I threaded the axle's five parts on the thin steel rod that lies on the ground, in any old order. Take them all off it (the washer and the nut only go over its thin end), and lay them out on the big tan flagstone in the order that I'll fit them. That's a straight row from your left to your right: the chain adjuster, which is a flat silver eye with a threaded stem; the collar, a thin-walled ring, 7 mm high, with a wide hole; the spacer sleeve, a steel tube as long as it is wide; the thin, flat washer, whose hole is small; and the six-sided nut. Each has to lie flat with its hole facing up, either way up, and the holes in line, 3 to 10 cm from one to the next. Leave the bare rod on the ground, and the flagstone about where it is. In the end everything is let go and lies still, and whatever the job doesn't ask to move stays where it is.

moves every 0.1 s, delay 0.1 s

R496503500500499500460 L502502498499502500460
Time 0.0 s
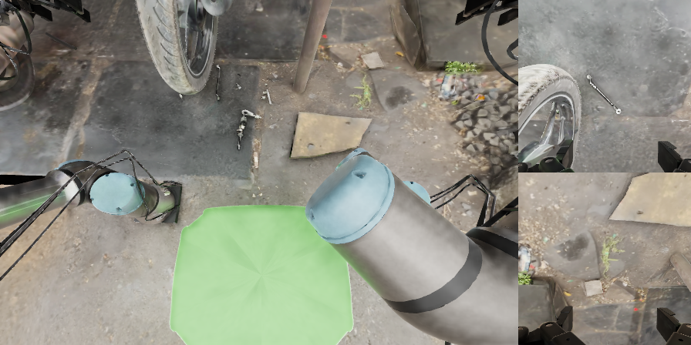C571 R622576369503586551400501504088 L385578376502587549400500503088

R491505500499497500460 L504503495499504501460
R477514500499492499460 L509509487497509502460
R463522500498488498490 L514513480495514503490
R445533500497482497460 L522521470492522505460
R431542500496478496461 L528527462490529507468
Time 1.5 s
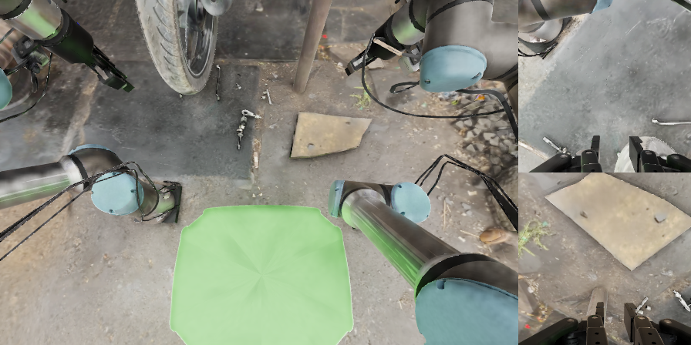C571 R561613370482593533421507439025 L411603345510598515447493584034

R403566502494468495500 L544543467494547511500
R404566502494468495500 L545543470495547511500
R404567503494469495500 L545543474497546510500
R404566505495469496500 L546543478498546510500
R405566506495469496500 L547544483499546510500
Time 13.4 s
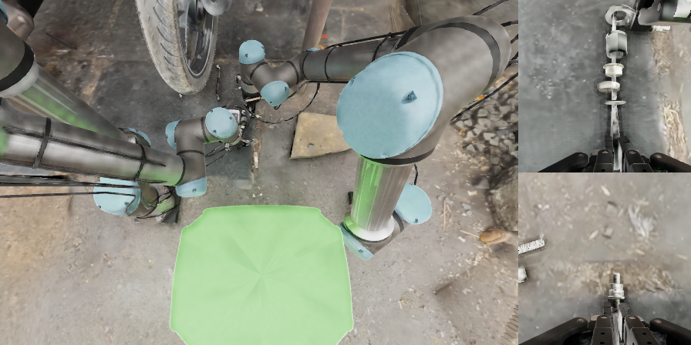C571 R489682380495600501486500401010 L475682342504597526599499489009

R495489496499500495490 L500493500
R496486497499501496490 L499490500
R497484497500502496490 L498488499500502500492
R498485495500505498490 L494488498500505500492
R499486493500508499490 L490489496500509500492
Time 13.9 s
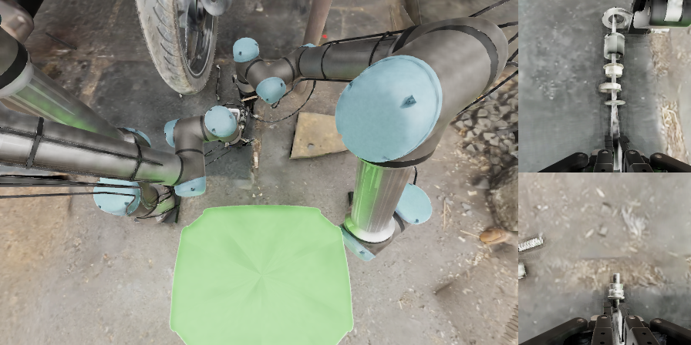C571 R487679379500600499485499401010 L475680342504597526599499488009

R499489488500513500490 L483492495500514500492
R500492484500517500490 L477496493500518500492
R500495478500523500490 L471498492500523500492
R500497473500527500490 L466499491500527500492
R498497468500532500490 L461500491500532500492
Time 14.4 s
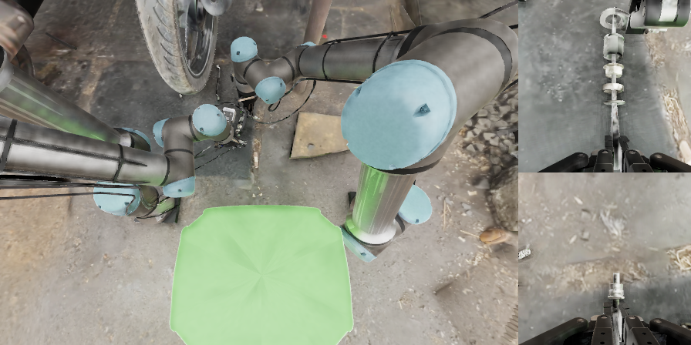C571 R487677374500600499469499405010 L469678340509597524596499471009

R497498463501536500490 L457500491500536500492
R495498458501539500490 L454500492500539500492
R493498454501542500490 L452500493501542500492
R490498451500543500490 L452501495501543500492
R488498448500544500490 L452501496501544500492
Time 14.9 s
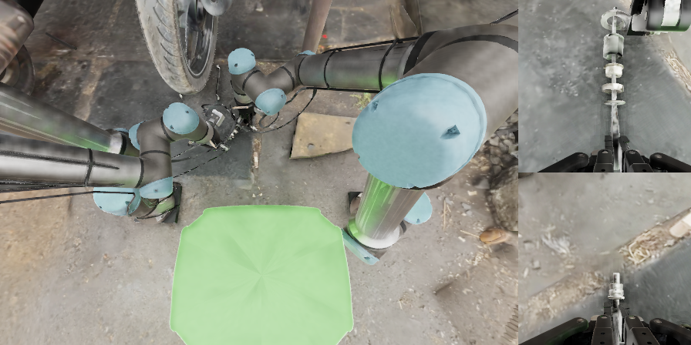C571 R486677364500600500438500421010 L457678338516597520580499440009

R485498448500544500490 L455501498500544500492
R483498448500543500490 L457501499500543500492
R481498450500540500490 L462500501500541500492
R480498453500538500490 L466500501500538499492
R481499458500534500490 L471500502500534499492
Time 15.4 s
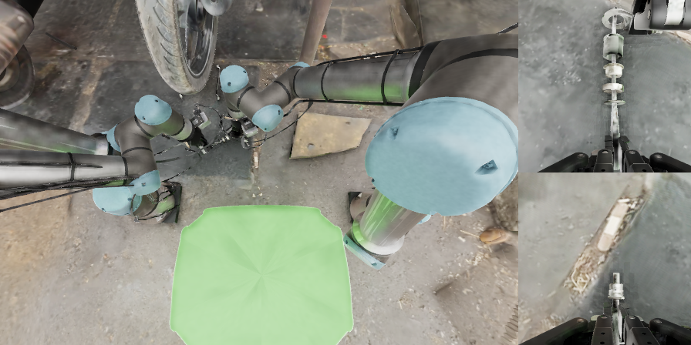C571 R480677347500600500408500460010 L443678338523597510542499409009

R481499462500530500490 L474501502500530499492
R483500468501525500490 L479502502500525500492
R485502473501521500490 L484503502500521500492
R489504480501516500490 L488505501500516500492
R492507486500511500490 L492507501500511500492
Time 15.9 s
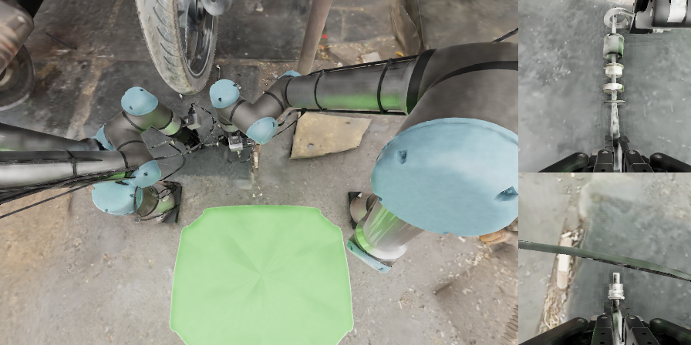C571 R475677337500600500401500487010 L437678339526597503515499401009

R495509492500507500490 L495508501500507500492
R498510495500504500490 L497509501500504500492
R499510498 L498509500
R500509499 L498510499
R500508499 L499508499
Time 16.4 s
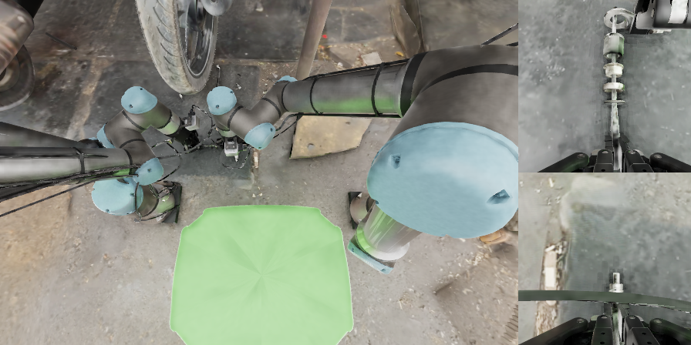C571 R474679335500600500400500493010 L436680339526597501509499400009

R500506499 L499507499
R500504499 L499505499
R501503500 L499503499
R501501500 L499502499
hold
